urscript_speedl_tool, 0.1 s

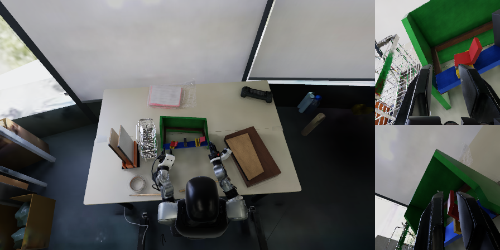R 106 1030 458, -24 0 97, 46 88 11, 13. L -128 1046 430, 9 14 99, 90 42 -14, 29. Camera 1175, -2 87 49, 100 2 0

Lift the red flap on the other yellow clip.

speedl(in_tool([0.047, 0.015, -0.014, 0.03, -0.18, -0.17]), a=5) # right
rq_move(223) # right
speedl(in_tool([-0.023, 0.078, 0.015, -0.05, -0.02, 0.06]), a=5) # left
rq_move(163) # left
